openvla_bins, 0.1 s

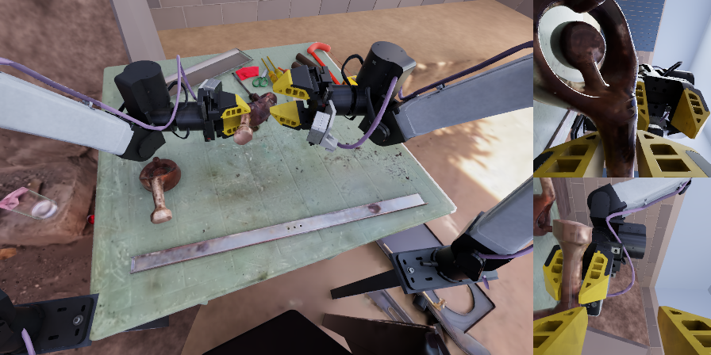R 20 -145 414, -99 4 -12, 9 -46 -88, 50. L -46 -132 464, 99 -8 15, 7 -62 -78, 21. Camera 481, 6 -53 -85

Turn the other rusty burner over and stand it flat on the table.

134 128 128 121 132 132 135 130 128 128 127 126 128 0
